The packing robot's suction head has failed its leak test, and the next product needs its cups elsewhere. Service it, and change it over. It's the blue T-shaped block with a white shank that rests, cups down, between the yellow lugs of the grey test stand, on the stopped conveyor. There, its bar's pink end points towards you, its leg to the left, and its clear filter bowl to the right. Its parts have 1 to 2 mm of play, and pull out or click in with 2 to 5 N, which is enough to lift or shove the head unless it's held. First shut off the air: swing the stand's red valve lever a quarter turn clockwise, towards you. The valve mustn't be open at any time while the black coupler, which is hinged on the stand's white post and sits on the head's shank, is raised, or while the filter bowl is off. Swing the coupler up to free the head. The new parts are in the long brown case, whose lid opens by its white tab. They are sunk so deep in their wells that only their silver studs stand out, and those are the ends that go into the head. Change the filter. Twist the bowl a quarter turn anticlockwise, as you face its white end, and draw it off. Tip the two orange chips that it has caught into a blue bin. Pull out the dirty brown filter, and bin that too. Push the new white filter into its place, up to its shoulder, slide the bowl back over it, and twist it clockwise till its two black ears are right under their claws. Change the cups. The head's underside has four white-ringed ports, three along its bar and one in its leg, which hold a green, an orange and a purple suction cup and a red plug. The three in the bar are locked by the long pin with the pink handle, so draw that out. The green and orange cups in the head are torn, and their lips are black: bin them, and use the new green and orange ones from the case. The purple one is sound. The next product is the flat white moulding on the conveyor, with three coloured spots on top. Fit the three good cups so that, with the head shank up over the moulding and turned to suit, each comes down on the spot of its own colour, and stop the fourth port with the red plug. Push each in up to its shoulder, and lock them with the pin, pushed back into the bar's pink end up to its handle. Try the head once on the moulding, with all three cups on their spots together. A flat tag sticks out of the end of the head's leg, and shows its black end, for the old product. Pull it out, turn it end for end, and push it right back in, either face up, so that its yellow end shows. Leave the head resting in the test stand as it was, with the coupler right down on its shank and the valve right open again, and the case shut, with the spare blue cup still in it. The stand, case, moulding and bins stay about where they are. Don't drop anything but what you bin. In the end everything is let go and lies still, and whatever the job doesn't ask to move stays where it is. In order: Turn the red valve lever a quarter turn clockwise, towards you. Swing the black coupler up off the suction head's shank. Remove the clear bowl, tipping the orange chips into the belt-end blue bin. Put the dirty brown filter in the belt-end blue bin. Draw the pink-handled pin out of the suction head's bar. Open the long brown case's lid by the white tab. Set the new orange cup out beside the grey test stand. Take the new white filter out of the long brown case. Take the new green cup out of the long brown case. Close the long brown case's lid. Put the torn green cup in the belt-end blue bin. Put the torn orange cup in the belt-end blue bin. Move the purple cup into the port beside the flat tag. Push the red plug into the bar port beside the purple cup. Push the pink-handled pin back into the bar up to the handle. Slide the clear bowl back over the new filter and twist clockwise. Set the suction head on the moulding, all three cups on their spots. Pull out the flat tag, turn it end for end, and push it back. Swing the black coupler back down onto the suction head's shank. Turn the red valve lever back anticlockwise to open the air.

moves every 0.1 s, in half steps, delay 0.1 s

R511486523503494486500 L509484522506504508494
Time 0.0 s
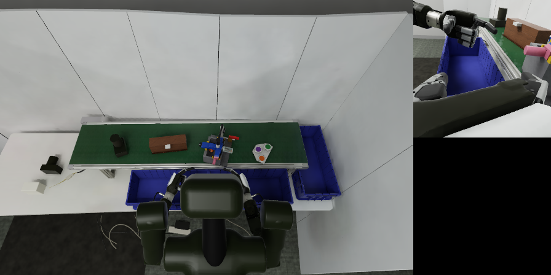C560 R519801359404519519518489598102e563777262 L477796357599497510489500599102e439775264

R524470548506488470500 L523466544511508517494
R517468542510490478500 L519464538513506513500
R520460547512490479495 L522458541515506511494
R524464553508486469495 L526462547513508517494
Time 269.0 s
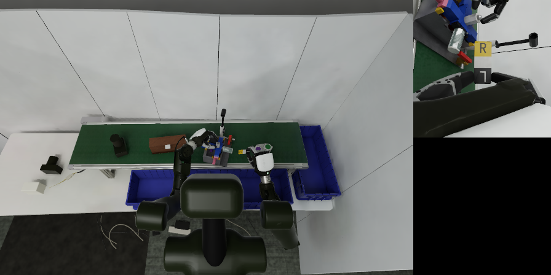C560 R551767385448541575497411546023e586776280 L507780405583554483521498598035e461773320

L480468489532484511500
L485476482534484512500
L491476478533486509500
L491474478533486509500
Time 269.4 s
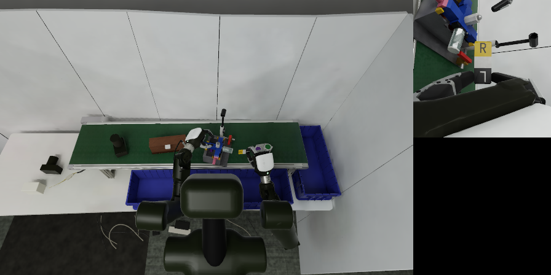C560 R551767385448541575497411546023e586776280 L502774404578562504511479597035e461776313

L490476480532484511500
L493476478532484511500
L493476478533486509500
R473496510 L493478478533486509500e489508452
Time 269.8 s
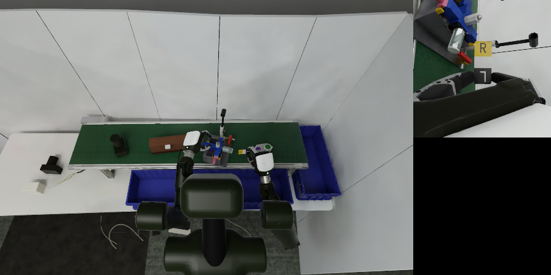C560 R551767385448541575497411546023e586776280 L499769401571564528502458591035e464778302

R446490522 L490480480532486511500e483508456
R454490518 L494490485518492508500
R449490521 L492490487519492506500
R440492526 L489482488527488509500
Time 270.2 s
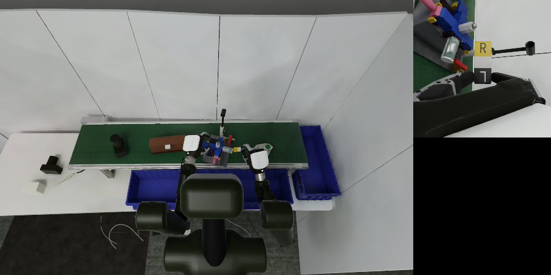C560 R544765388448541575496411545023e582778284 L498765398564561546498441581035e463779295

R455492521 L495490490519492506500
R447490518 L496490486519492506500e487502481
R439492524 L492484487526488511500e486502480
R453494520 L495490490518492508500
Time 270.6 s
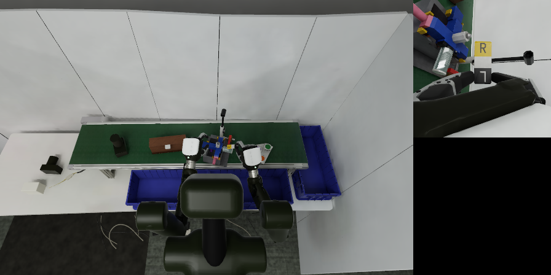C560 R535764392449541576496411545023e575780288 L496760395557555561495428569035e462779290

R447490520 L493494489516490508500
R440494526e437510525 L489488490524486510500
R457496521e444508515 L492490491517490506500
R454492518 L494494492515492505500
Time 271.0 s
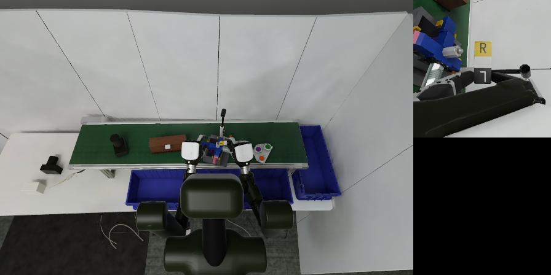C560 R524762396449541576496411545023e567781293 L493758393548548573495418557035e462779287

R458494519 L492490491521490507500
R457494521 L492490491519490506500
R470496513 L497498497509494503500
R475498511e464500507
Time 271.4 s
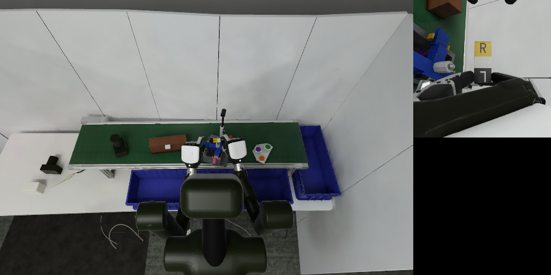C560 R518760399449540576496411545023e560782296 L492756392542541581496412547035e462779285

R475500511e463500504
R475500511
R480500510
R482500509
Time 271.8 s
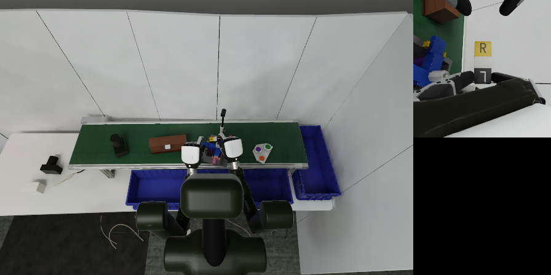C560 R513759400448540576496411545023e554782298 L492756391541540582496411546035e462779285

R483502507
R485502507
R483502507
R486500504
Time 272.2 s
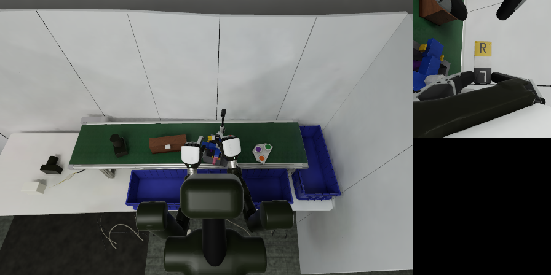C560 R510759402449540576496411545023e552782299 L492756391541540582495411546035e462779285

R490502503
R497504503
R497504501
hold
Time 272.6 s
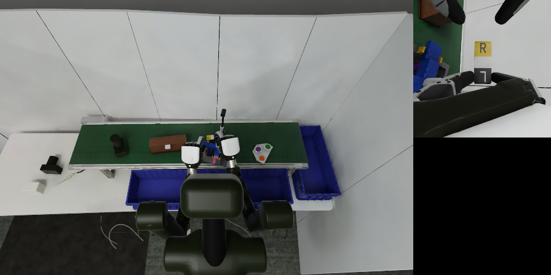C560 R509759402448540576496411545023e551782300 L492756391541540582495411546035e462779285

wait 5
L510504514494504498500
L517506525489508496500
L514502522491506497500
L513502519
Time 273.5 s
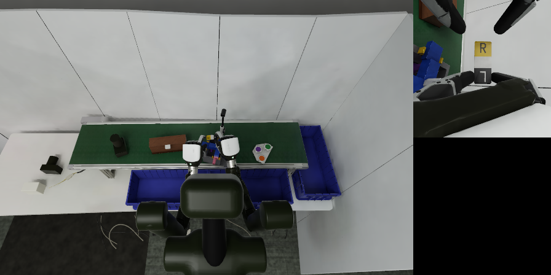C560 R509759402448541575497411546023e551782300 L494757394543543579496413550035e463779288

L513508519
L513510519
L506504513
L502502511
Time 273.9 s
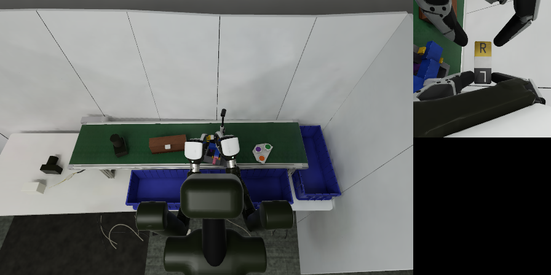C560 R509759402448541575497411546023e551782300 L496759397544544578496414551035e464779291

L504504512
L506506515
L506504515
L506504515
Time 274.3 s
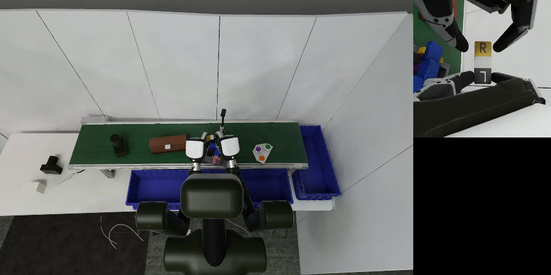C560 R509759402448541575497411546023e551782300 L497760399544544578496414551035e465779293

L503502510
L501500504
L497500501501500498461
L497500501501500498461
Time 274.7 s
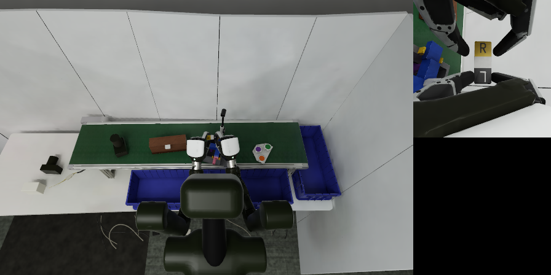C560 R509759402448541575496411546024e551782300 L498760400544544578496414550030e465779294

L497500501500500500482
L497500501500500500482
L498500499500500500482
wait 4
R500500500500500500521
R500500500500500500521
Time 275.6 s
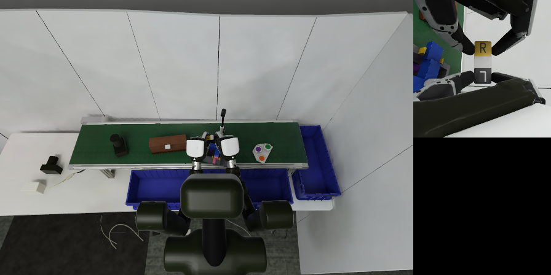C560 R509759402448541575496411546024e551782300 L498760401544543578496414550024e465779294

R500500500500500500513
R500500500500500500505
hold
hold
